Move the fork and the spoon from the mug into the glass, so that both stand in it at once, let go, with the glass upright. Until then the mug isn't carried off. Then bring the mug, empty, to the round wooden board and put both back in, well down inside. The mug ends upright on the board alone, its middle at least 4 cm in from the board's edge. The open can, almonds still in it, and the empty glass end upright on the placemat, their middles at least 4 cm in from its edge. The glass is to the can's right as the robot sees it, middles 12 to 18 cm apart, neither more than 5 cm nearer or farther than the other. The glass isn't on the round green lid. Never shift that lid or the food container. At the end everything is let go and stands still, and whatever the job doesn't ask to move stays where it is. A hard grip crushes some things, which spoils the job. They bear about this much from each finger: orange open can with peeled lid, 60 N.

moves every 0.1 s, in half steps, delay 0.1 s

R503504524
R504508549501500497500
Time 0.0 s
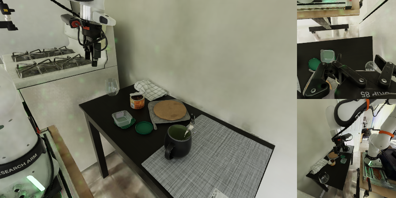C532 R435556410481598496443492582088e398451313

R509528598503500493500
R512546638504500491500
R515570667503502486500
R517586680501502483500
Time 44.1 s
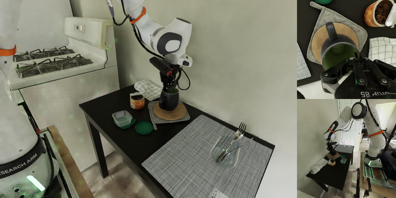C532 R524597427489598516450481585009e454472350

R521470499499500494491
R518472498499500494491
R512476497
R506482494
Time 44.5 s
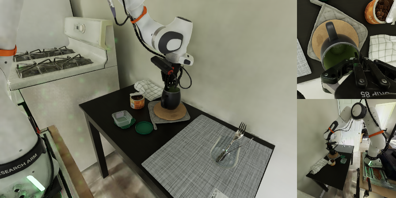C532 R527595428491598516450482585009e455473350

R499488491
R496492493
R494496494
R493500497
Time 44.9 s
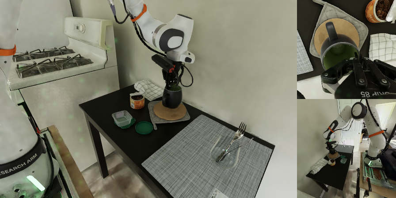C532 R527593428492598515450483585009e454472350

R495502496
R495504496
R495502496
R498502497
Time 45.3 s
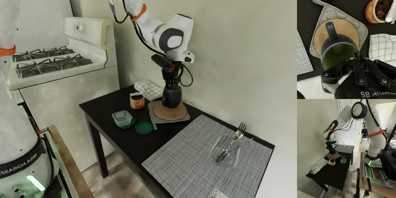C532 R527594428491598515450483585009e454472350

hold
hold
hold
hold
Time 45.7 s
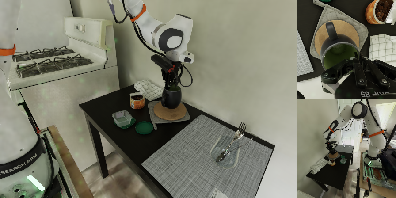C532 R527594427491599515450483585009e454472350

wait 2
R500516504
R500534507504500495491
R499540506502500496491
R496544505
R493534504499500503491
R496524505
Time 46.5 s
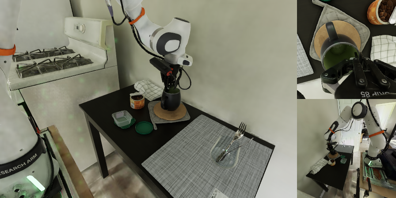C532 R526597426493599515450483585009e454472350

R501516506501500502527
R502512508501500502527
R504510510501500502525
R502512508501500502515
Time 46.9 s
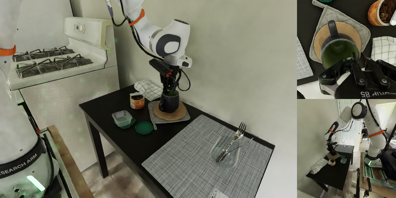C532 R525598426492599515450483585025e454472350

R502512508501500502505
R502514508
R502514508
R502514508
R502514508
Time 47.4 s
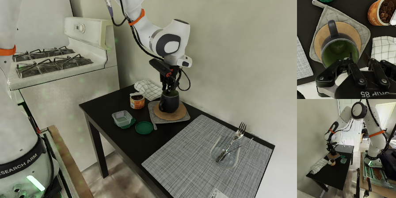C532 R525598426492599515450483585035e454472350

R502510508
R502506508
R502502508
R501498506
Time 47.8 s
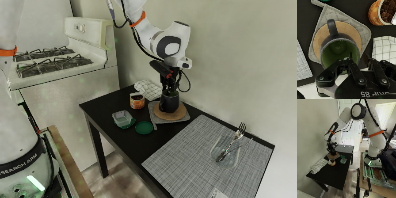C532 R525600426492599515450483585035e455473351

R498498504
R497498502
hold
hold
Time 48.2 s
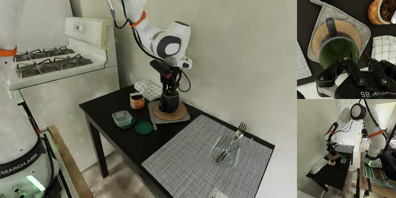C532 R526600427492599515450483585035e455474351

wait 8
R495476489498500501500
R492454479496500505500
R499424468495500503500
R504400457495500503500
R530392427
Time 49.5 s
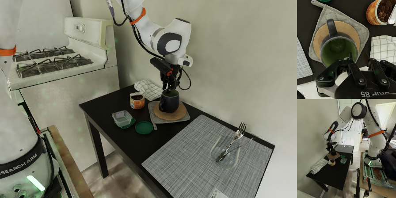C532 R526595426491598515451483585035e454472350

R553396399494502499500
R576414367492504498500
R587430348492504498500
R591448339489504497511
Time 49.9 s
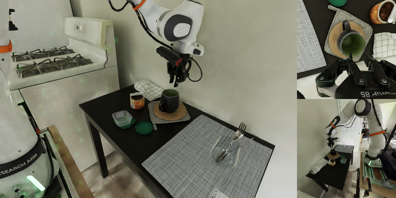C532 R536580411493599515453484587035e450466342

R593458338486506497511
R592464340485506498508
R592468340483506496500
R595472341483506496500
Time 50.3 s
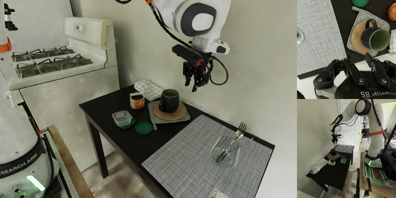C532 R550575388497599511457488590046e452465336

R597476340483506496500
R598484339483504499500
R604492340483504499500
R604504345486502499500
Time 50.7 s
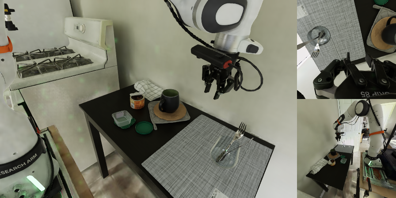C532 R562572367500600508461493592046e454466332

R604512349487502501500
R588520376488500503500
R570526401489500502500
R546520441490498504500
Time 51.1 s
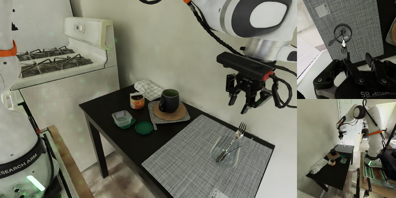C532 R575573346502600505463496593046e461470329

R526512470490498504500
R516502488492498502500
R508498490492496502500
R505496490493498504500
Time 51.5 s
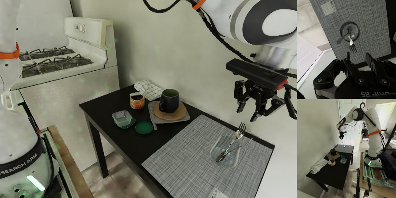C532 R579575342502600504463497593046e465474328

R504496488493498504500
R505498490492498502500
R504500491
R503502493
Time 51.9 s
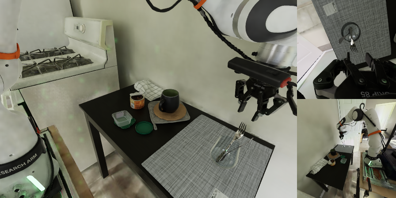C532 R580575341500600501462499592046e466474328

hold
hold
hold
hold
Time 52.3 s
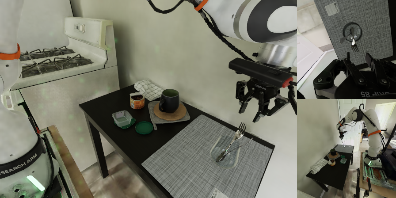C532 R580575341500600500462500592046e466475329

hold
R505518504501502497500
R510538505499504494500
R513570506498504492500
R515596505496504490500
R508598502496502493500
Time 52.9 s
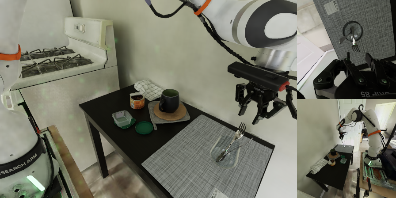C532 R581581342502600499463502593046e468477330

R504586500497502495500
R498560497
R492538495501502497500
R488518496500502500494
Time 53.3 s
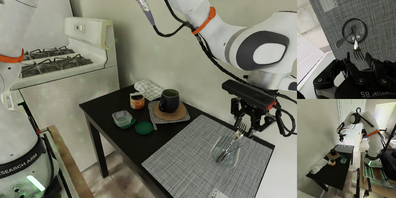C532 R582593342502600497464503593046e471481331

R486508497501500502494
R487502498502500499460
R487502498502500499460
R487502498502500499464
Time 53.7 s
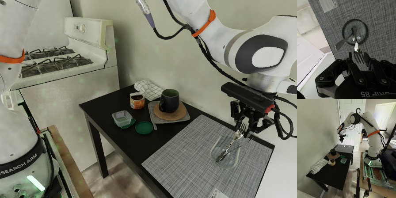C532 R581594341501600497464503593026e472481331

R487502498502500499474
R487502498502500499476
R487502498502500499476
R487502498502500499476
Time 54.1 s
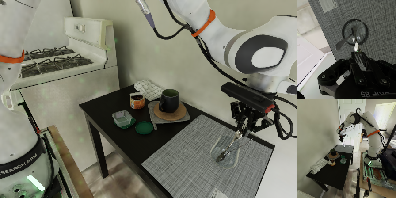C532 R581594341501600497464503593024e471481331

R490502499
R491502501
R496504500
R498504501
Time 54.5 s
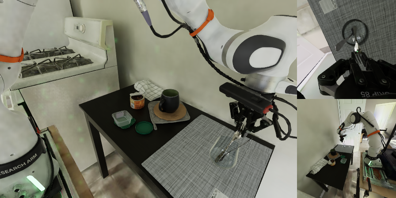C532 R580593341502600497464503593024e470480331

R495486503500500504490
R490468504500500507490
R494424506500500507490
R500382512500500507490
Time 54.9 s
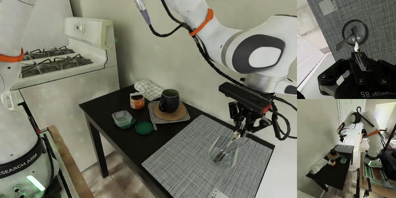C532 R579593341501600497464503593024e470479331

R511342514
R522320517
R519338523
R515364528496500498490
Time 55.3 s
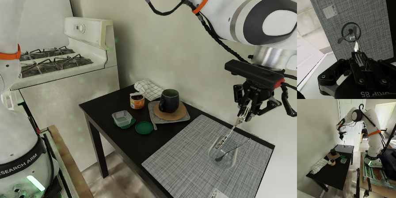C532 R578574342498600499464501593024e466475330

R498396562493502497490
R484418592492502495490
R464434628491502494490
R447444647489502493490
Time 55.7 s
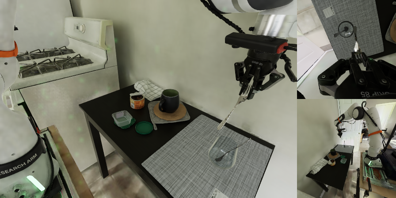C532 R577559351501600498463502593024e461471332

R432454652486502492490
R422464651485502491490
R418470646485504491490
R419476643484504489490
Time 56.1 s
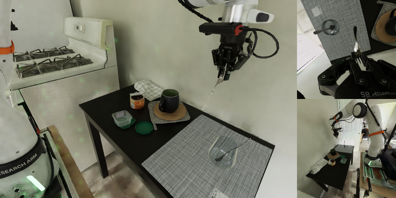C532 R567555376504600492463509592024e455468338

R423482641484504489490
R424486643485504488490
R425490642487504490490
R425494642488504491490
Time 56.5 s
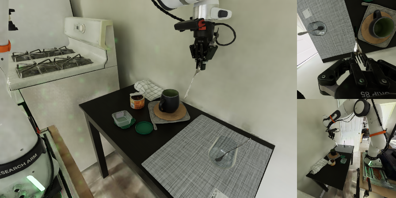C532 R554555400509599485463517592024e449467345

R433502640489506493490
R444512638491506494490
R464520614492506495490
R482524589492506495490
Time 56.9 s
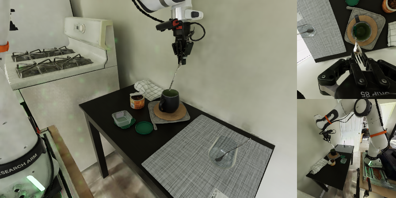C532 R538557423512598482464522591024e446468352

R504514552493506497490
R518502526494504499490
R524490513496504498490
R524484509
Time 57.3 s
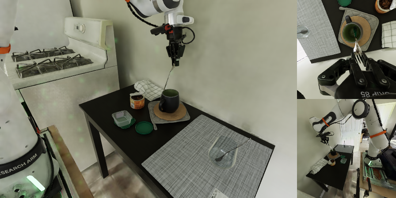C532 R535561428512597480464523590024e447471356

R521482508
R521482508
R521484511
R520484514
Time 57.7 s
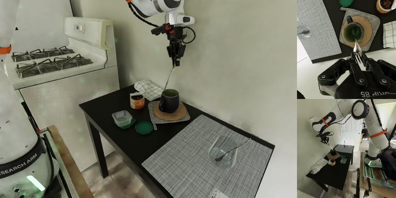C532 R536561427512597478465525590024e447472357

R516484514
R509486511
R504490507
R499494503
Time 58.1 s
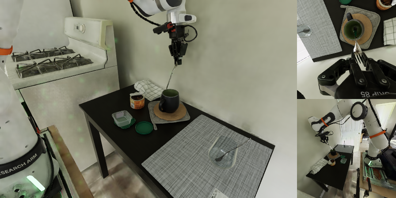C532 R539559429513597478466525591024e449473358

hold
R496502498
R496502498
R496502498
R496502498
R498502497
R498502497
R498502497
R496502498
hold
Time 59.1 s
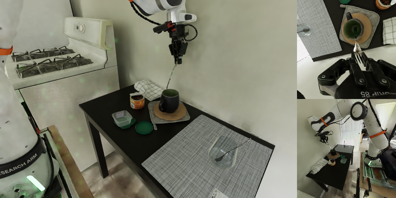C532 R538559429513597478466525591024e449474358

hold
hold
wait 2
R513514502502496496490
R524532501504492495490
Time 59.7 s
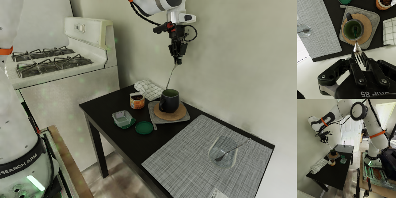C532 R538560429513597478466525591024e449474358

R529568494506492494490
R529596487504492495490
R528620476503492498490
R525632473502494499490
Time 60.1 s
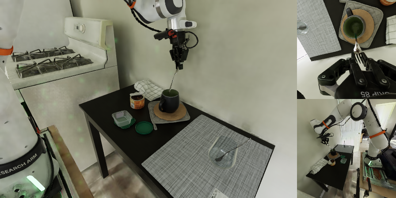C532 R541570427516597480465524590024e450475358

R520614476
R519592481
R513560487
R509538488500498500490
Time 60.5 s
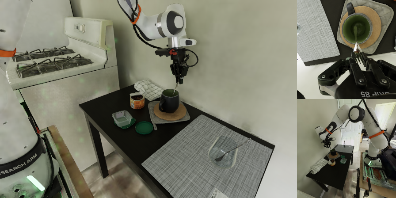C532 R542586424515597480463524590024e453477359

R505518490498498501522
R506508491498498501522
R509504495498498501522
R509504495500498500513
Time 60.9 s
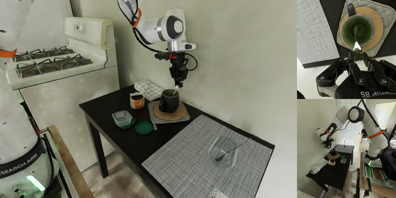C532 R542588423515597480463524590042e453478359

R509504495
R509504495
R510502496
R510502496
R508502498
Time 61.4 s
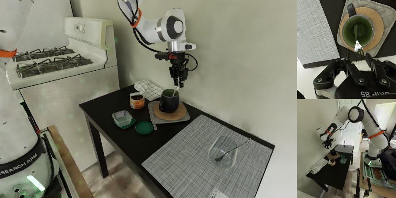C532 R542588422514597480463524590046e454478359

R507502500
R504502502
R501502506
R499504506
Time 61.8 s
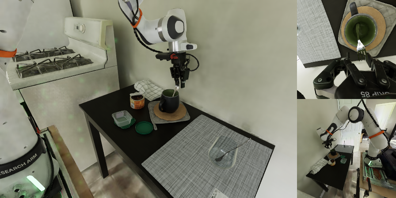C532 R543588421515597479463525589046e454478359

R499504506
R499504506
hold
hold
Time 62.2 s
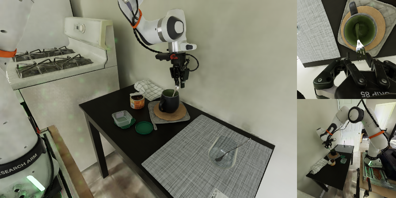C532 R543589422515597480462525589046e454478359

hold
hold
hold
hold
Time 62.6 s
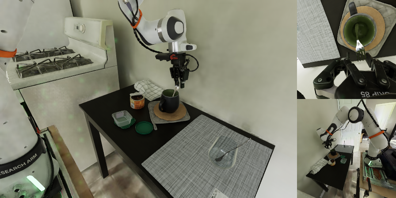C532 R543589422515597480462524589046e453478359

R492476502497500502500
R484454501496500505500
R477422505496502505500
R473394505496504505500
R483390484497508502500
R494398464498512501500
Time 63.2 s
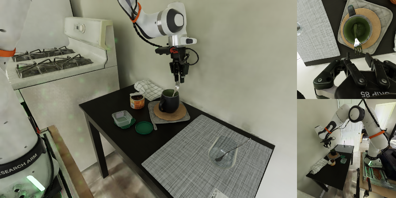C532 R542580424514597479463524590046e452476359

R519420416501522502500
R539438375504530500500
R553460341507544500494
R552474320508554502494
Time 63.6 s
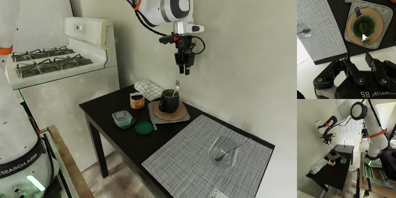C532 R548567412513597480474523594043e451472353

R547484316511568503500
R543492321513576502500
R541498329514584501500
R540502332514588501500
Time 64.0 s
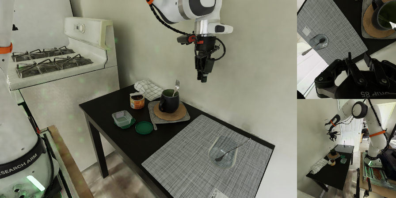C532 R559566385505598483507517598039e453469345

R542508336513588499500
R545512336513586499500
R548520337512578500500
R552526339512570500500
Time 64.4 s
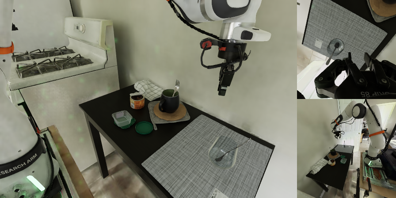C532 R568566359499599489546510588039e457469338

R556538346509560499500
R558546354507550500500
R549548385504538502500
R538548413502530503500
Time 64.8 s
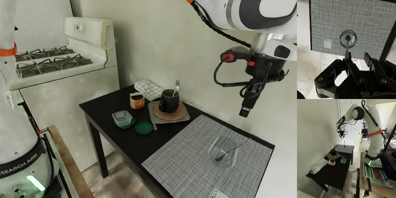C532 R575571334497600495567506574039e462472332

R524534455499520503500
R514520484498512501500
R508508502500508500500
R504500507500506500500
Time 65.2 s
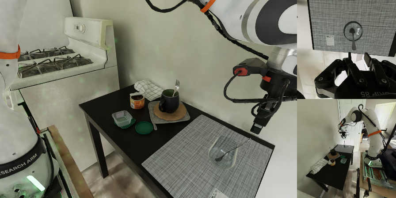C532 R578576328496600495571506570039e466475330

R501500506500506500500
R500500504498506501500
R499502503499506503500
R499502503
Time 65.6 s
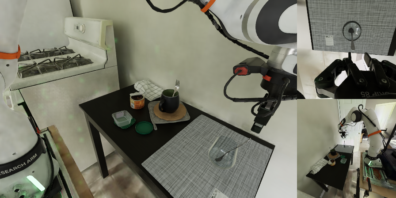C532 R579575329497600495572506569039e466475330

R498502501
R496502498
R495500496
R497498495
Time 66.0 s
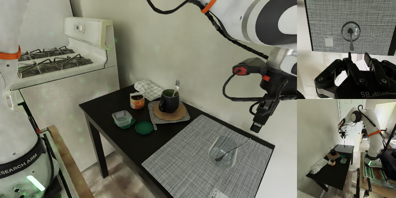C532 R579576329496600495573506568039e466476330

R497498495
R498498497
hold
hold
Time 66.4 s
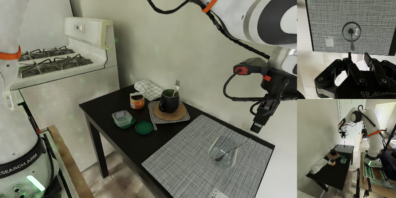C532 R579576329495600496573506568039e467476330

hold
hold
hold
hold
R499516498500500496500
